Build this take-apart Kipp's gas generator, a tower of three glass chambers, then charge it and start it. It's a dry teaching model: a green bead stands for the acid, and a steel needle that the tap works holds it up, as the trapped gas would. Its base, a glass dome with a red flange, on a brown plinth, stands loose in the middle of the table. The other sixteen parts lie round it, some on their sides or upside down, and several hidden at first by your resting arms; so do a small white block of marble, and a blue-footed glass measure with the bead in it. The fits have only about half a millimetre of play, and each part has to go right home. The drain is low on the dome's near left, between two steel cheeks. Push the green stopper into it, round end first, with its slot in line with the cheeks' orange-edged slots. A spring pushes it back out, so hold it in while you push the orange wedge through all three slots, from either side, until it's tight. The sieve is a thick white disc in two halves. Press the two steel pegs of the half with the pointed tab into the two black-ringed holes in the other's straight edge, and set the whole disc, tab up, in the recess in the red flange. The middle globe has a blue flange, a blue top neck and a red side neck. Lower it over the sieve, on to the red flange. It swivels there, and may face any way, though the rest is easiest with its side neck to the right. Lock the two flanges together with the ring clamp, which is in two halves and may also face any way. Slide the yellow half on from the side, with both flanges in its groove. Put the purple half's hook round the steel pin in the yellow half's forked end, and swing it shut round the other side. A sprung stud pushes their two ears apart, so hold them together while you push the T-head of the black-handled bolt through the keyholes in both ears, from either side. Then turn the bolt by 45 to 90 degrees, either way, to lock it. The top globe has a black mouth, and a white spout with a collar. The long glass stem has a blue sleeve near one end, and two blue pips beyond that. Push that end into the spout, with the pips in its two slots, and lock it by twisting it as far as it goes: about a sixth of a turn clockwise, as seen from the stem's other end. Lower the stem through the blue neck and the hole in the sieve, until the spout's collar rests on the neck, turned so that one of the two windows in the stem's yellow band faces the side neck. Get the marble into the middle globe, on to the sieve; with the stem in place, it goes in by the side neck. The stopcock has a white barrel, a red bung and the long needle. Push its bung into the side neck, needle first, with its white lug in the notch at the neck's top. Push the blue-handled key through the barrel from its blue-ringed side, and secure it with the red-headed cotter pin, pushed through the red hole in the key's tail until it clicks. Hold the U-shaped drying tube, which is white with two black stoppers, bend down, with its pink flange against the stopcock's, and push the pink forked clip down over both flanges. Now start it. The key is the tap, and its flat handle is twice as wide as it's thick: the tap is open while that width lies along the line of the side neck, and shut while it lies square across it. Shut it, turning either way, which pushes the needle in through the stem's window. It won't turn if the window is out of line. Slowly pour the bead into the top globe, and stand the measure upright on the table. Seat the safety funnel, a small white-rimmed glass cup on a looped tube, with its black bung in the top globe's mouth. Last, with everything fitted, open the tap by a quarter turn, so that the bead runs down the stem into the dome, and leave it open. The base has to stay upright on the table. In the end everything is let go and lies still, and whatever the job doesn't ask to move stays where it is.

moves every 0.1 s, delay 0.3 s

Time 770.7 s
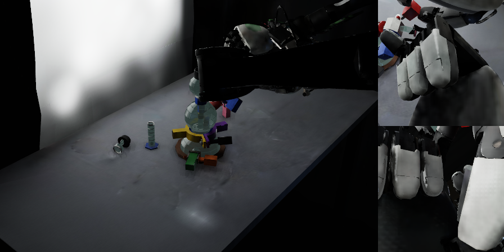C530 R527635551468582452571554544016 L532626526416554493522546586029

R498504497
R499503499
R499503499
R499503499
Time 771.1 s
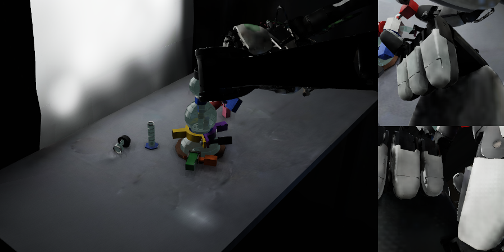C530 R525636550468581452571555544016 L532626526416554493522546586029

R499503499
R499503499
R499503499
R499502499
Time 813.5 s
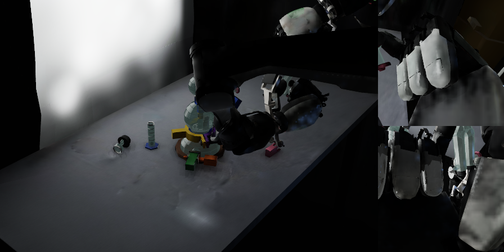C530 R570625542506592462600495504027 L559626518505528596600498495015

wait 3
R496494497497502500500
R492488493494503498500
R483484488493501502500
R475482484494499506500
R482488488496499505500
R486495487498498505500
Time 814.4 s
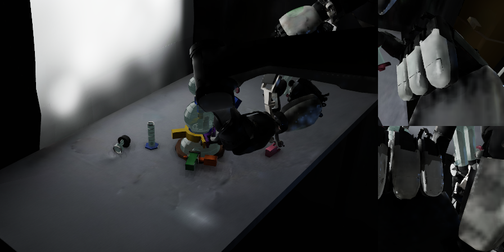C530 R569623540506589455600494501027 L559626518505528596600498495015

R487500485497498504500
R489502486498497503500
R494506487499497501500
R496508489
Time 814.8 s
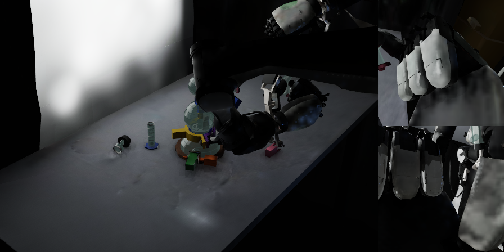C530 R562619535499587451600502501027 L559626518505528596600498495015

R498509491500499500500
R498507493
R499506494
R500507495
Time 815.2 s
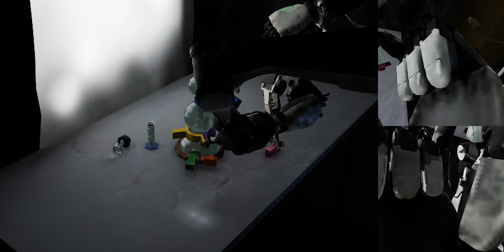C530 R560622531498586449600504503027 L559626518505528596600498495015

R500507495
R501508495
R500505496
R501503497500499500471
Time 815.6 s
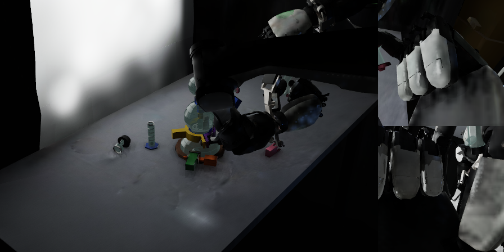C530 R560624529498586449600504503027 L559626518505528596600498495015

R500501498500499501471
R500501499500499500484
R500500499500499500489
R500500499500500500489
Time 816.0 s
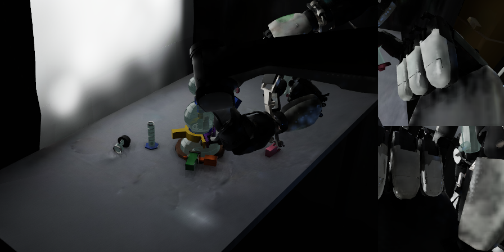C530 R560625528499586449600504504015 L559626518505528596600498495015

R500500500499500500489
hold
hold
hold
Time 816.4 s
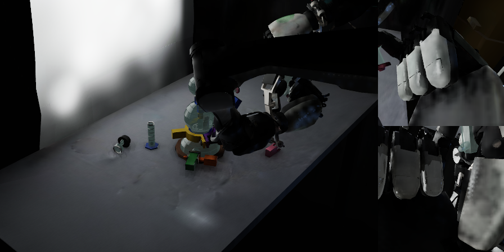C530 R560625528499586449600504505015 L559626518505528596600498495015

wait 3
L500500501500500500522
L500500500500500500522
L500500500500500500515
L500500500500500500511
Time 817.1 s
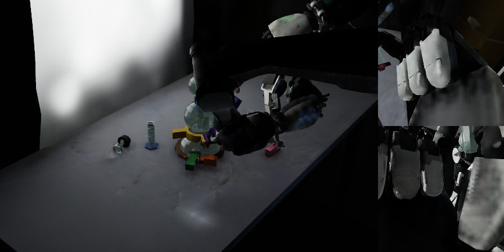C530 R560625528499586449600504505015 L559626518505528596600498495015

L500500500500500500508
L500500500500500500506
L500500500500500500505
L500500500500500500505
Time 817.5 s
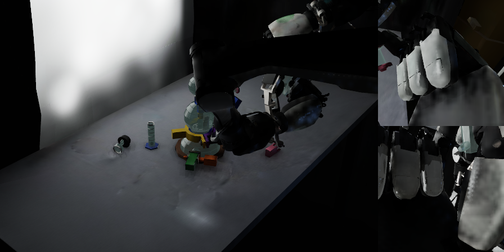C530 R560625528499586449600504505015 L559626518505528596600498495027

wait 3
L500490494
L500480488
L499471482
L498468480
L497479486
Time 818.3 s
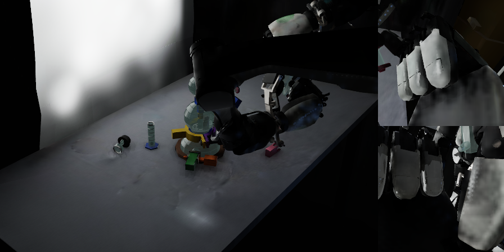C530 R560625528499586449600504505015 L560623517505528596600498495028

L498491494
hold
hold
hold
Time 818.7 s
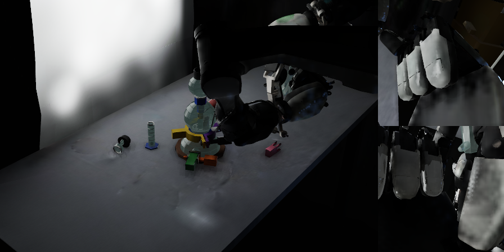C530 R560625528499586449600504505015 L559615511505528596600497495028

hold
R498502510503502500490
R496504521505503500490
R495507531507504501490 L501500499499500498500
R494509536508505501490 L501500498497499495500
R494509536508504500490 L501500497497499494500
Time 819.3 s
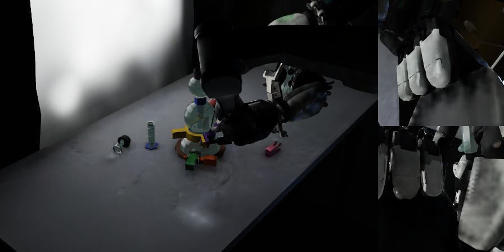C530 R559626531498587452600505504015 L559615511505528596600497495028

R497505522505502500490 L502501496495498489500
R499501508 L502501495492497485500
L504501495491497483500
L504501495492497483500
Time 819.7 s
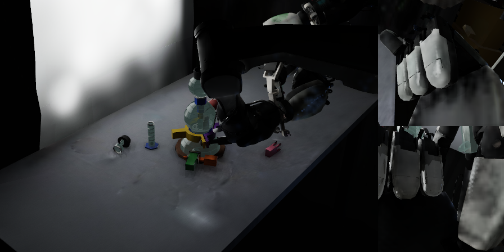C530 R557629543496592461600505499015 L558615511505531595599489499028

L502502496492496483500
L501504496491496483500
L501504496491496482500
L501505497491496483500
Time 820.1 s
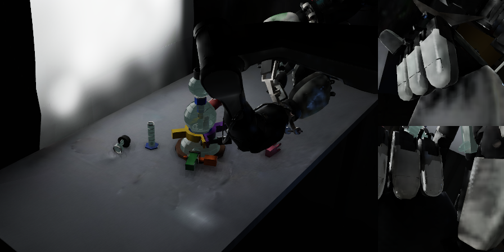C530 R557629543495592461600505499015 L558615510507541591594467507028

L500506497491496483500
L499506497491495483500
L499507497492495483500
L500508497492496483500
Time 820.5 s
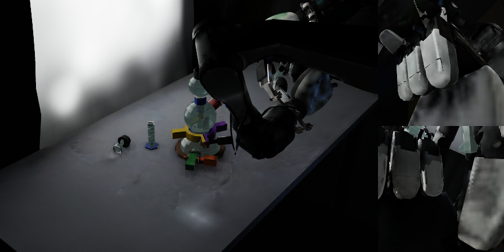C530 R557629543495592461600505499015 L557617510512550586583448519028

L499509497491495483500
L498509497491495484500
L499510496491495484500
L498511496491495484500
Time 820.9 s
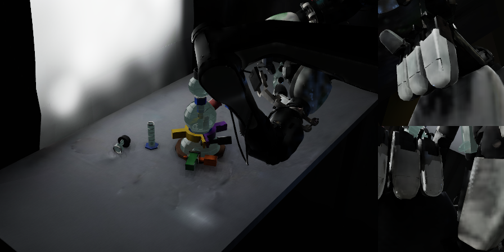C530 R557629543495592461600505499015 L556621509518557580567433532028

L498512495491495483500
L498512495492494484500
L499513494492494484500
L500514494491494483500
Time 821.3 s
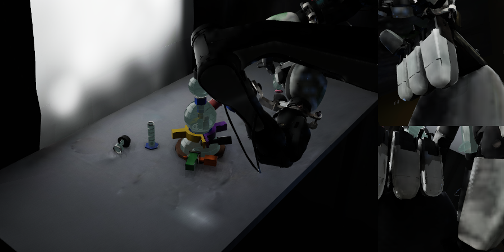C530 R557629543495592461600505499015 L554625508526562574548425546028

L499515493491494484500
L499515493491494484500
L500515492491494484500
L500515492492494484500
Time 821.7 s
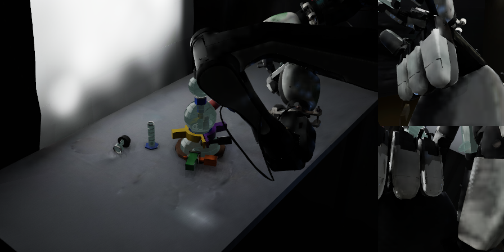C530 R557629543495592461600505499015 L553631506533564569527424559028

L500516491492493484500
L500517490492493484500
L501517490492493484500
L501517489491493485500
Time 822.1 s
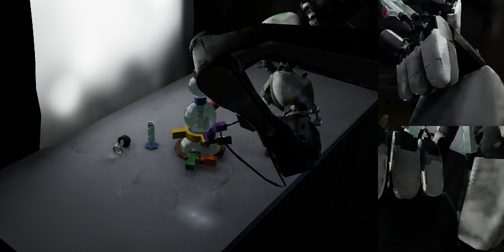C530 R557629543495592461600505499015 L552637503541564564504428569028

L502517489492493485500
L502517488492493484500
L502517488492493484500
L502517487492493485500
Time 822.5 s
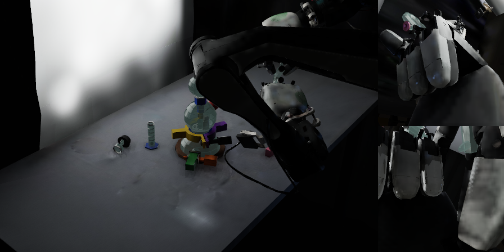C530 R557629543495592461600505499015 L551644499549562561482438577028

L502517487492492485500
L502517486492492485500
L503517486493492485500
L503517486493492485500
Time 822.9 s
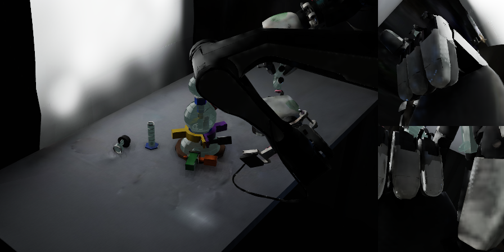C530 R557629543495592461600505499015 L552651494556557560461454580028

L502511491495496491500
L501510493496497493500
L500511492496495491500
L498512491496495491500
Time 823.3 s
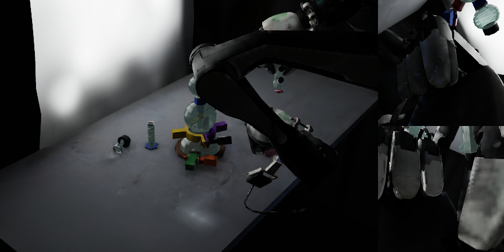C530 R557629543495592461600505499015 L552657490560551561446470578028

L500508494497497495500
L498507495497497497500
L499506495498497495500
L499507494498497494500
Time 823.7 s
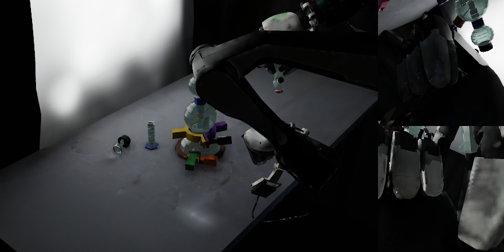C530 R557629543495592461600505499015 L553660488563546563439480576028

L498508494497497495500
L498509494497497496500
L499506495498498497500
L498504497
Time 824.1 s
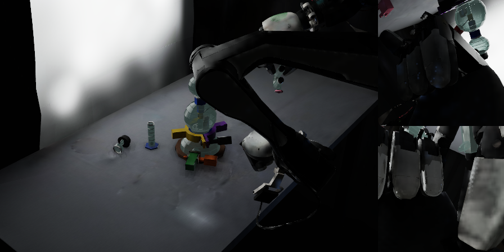C530 R557629543495592461600505499015 L553662486564543564434487574028

L498503498
L498502499
L498502499
L498501499
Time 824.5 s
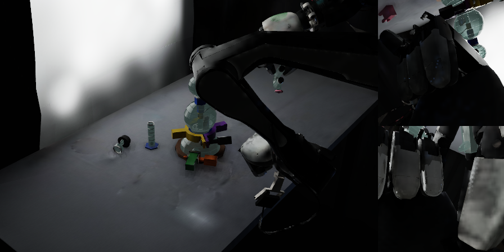C530 R557629543495592461600505499015 L553663485564542565432490573028

L498501499
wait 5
L498504508499498500500
L496507517498497501500
L497509530498497500500
L499509538498496499500
L499508538499496499500
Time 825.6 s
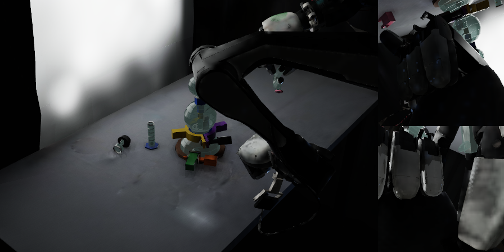C530 R557629543495592461600505499015 L551666486561545565430492571028

L501506540500497498500
L501507541499497498500
L501506539499497498500
L503505539499497498500
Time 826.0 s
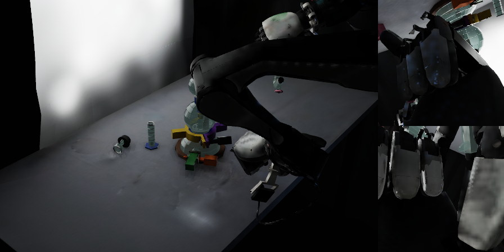C530 R557629543495592461600505499015 L549671498557549566425496567028

L505505537499498499500
L506503535500499499500
L505501523
L505502517501499499500
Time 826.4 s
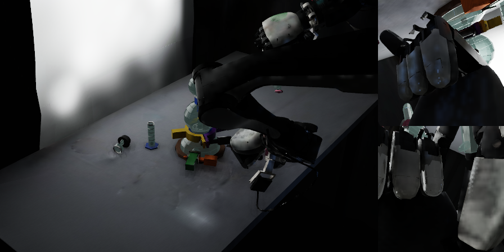C530 R557629543495592461600505499015 L548675511554552567422501562028

L504503515
L505504515499499499500
L505502514
L504501512
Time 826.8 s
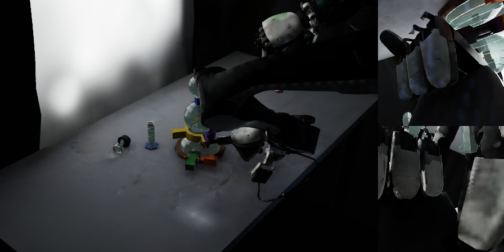C530 R557629543495592461600505499015 L549676518553551567421502561028

L504502509
L504503507
L505503507
L506503507
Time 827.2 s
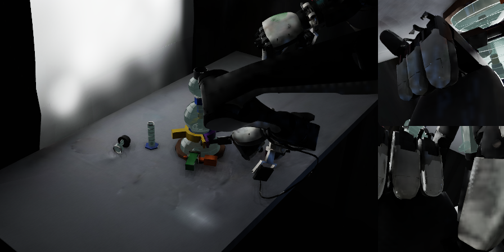C530 R557629543495592461600505499015 L550677522553551568421502561028

L505502506
L503500504500500500470
L501499502500500500470
L501499502500500500483
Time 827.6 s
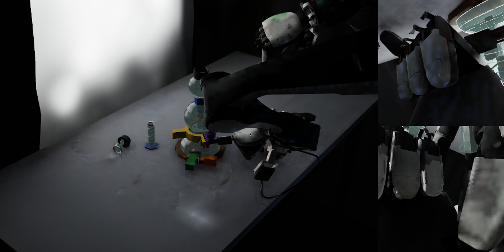C530 R557629543495592461600505499015 L552678524554551567421503561028

L501499501500500500489
L501499502501500500489
L500499501501500500489
hold
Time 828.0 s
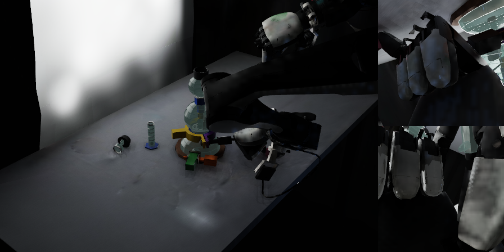C530 R557629543495592461600505499015 L552678524554551567421503561014

hold
hold
hold
hold
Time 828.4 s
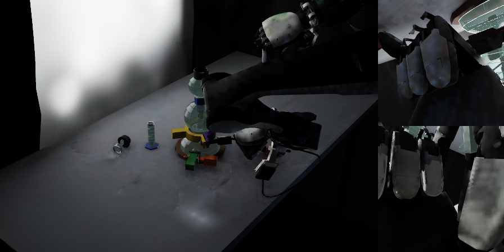C530 R557629543495592461600505499015 L552678524554551567421503561014

hold
R497502503500501497490
R495504506500502494490
R492507513502503488490
R489508517503503484490
R488506517503503483490
R487505516502503482490
R487503515502502482490 L504492501499503502490
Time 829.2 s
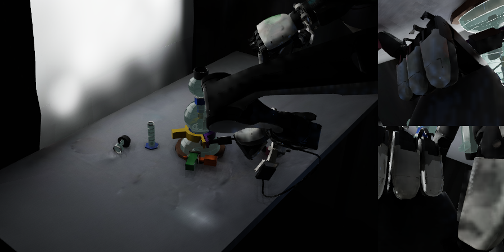C530 R556632548507592462599490495015 L552678524554551567421503561014

R488502515502502482490 L507483502498506503490
R488500513502502482490 L512478505499511504490
R488499512503502482490 L513479507499514506490
R488498511503502482490 L514482507498515507490
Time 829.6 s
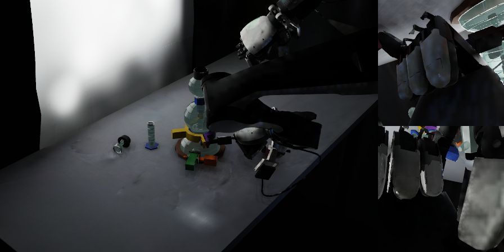C530 R553634555528589464594466491015 L553677524554554565422502563014

R489497510502501482490 L515482507499516507490
R489497508502501482490 L515481507500517508490
R490497507502502481490 L513481507500517509490
R491497505502501481490 L512480507501516509490
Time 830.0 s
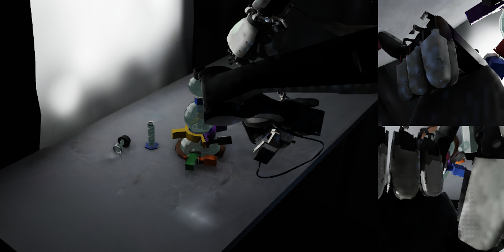C530 R550634561549581467582445487015 L558670527560562551437496578014

R491497504501501481490 L511479507502516510490
R492497502501501481490 L510478506503515510490
R492497500501500481490 L509478506504515510490
R493497498500500481490 L507476506504515511490
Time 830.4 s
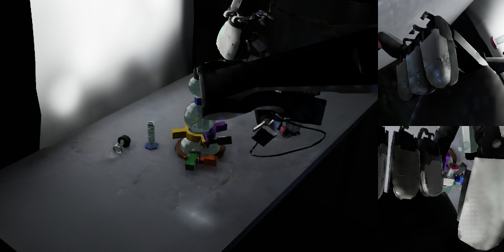C530 R548632565566568467567427484015 L562663529560571537458488590014

R494497495500500481490 L506476505505514511490
R496498495500500488490 L506474506506514511490
R497499494500500495490 L505475504506514511490
R499499496 L504473504507513511490
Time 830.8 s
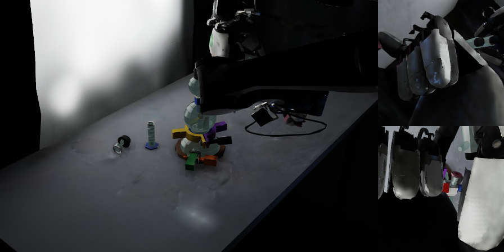C530 R546631567581549468547413484015 L564654532554578530480478595014

L502472503508512512490
L502471502508512512490
L502470501508512512490
L500469500509511512490
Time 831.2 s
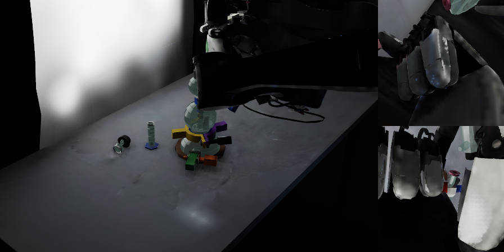C530 R545631564583546469543411484015 L566644534546584529502467594014

L499469498510511512490
L497469495510511511490
L496469493510510511490
L491471491510509511490
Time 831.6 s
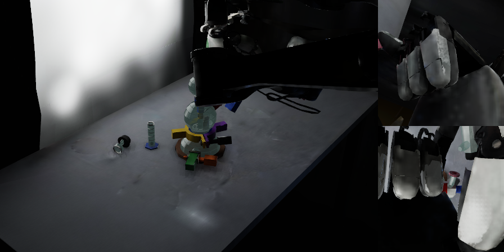C530 R545631564583545469543411484015 L567632534536587533524457587014

L489473490509509511490
L484480489507508511490
L481484489505507511490
L475493491503505511490
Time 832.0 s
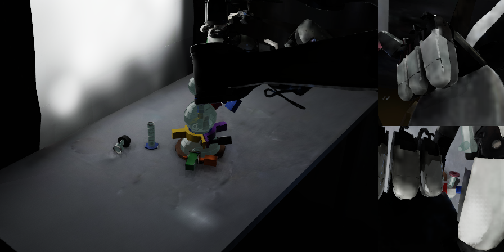C530 R545631564583545469543411484015 L566620532530586542544449574014

L472498493501504510490
L468505498499504511490
L464509502499503512490
L462511508499503514490
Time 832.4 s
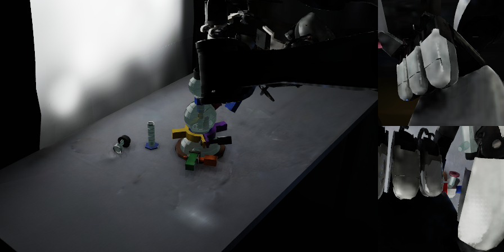C530 R545631564583545469543411484015 L563615528525586543559451564014

L463513512499503515490
L462511519500502516490
L464510522501502516490
L476505517501501510490
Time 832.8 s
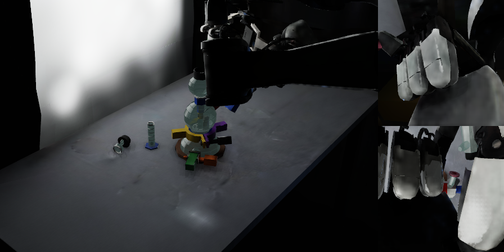C530 R545631564583545469543411484015 L551619529512591540573465559014

L479503519501501510490
L479501522502502513490
L482500521503502511490
L484502519502501508490
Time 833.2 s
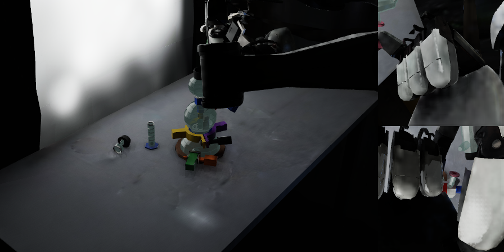C530 R545631564583545469543411484015 L541623536496591540580479556014

L487503516502501507490
L490502514502501506490
L493502511501501505490
L496501507
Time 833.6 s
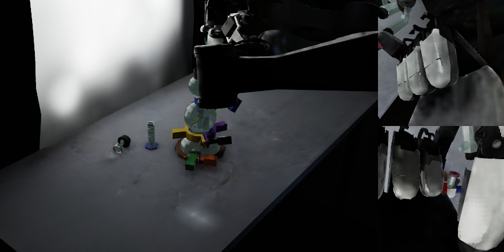C530 R545631564583545469543411484015 L534624542484589543583489554014

L498503505
L498505503501500501490
L498508503
L499510502500500502490
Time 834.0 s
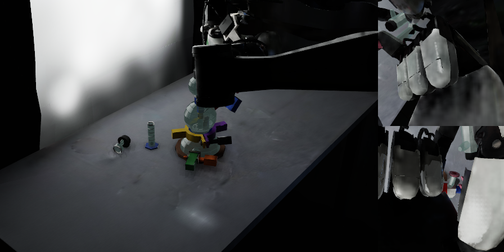C530 R545631564583545469543411484015 L532624545481588544584492553014

L499509502
L500506502
L499503501
hold
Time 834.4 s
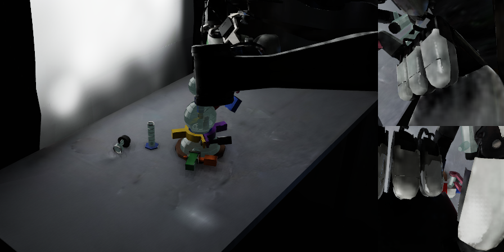C530 R545631564583545469543411484015 L532627546479587546585493552014

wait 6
R500498501498502503490
R501497502497504507490
R503498503495507512490
R505500503494509514490
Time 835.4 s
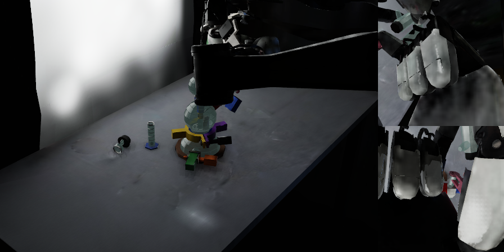C530 R545631564583546468543411485015 L532628547479587545585493553014

R508506502493509515490
R510511502492509515490
R511516498491510514490
R511519496491511514490
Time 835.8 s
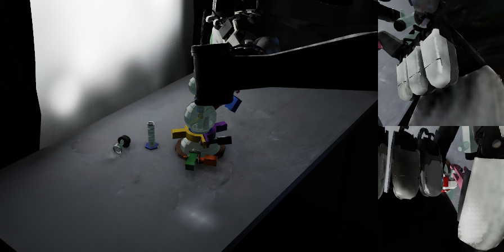C530 R546631564570556456555418485015 L532628547479587545585493553014

R508514499495506508490
R508512499496505506490
R506513496495505507490
R505513493495505507490
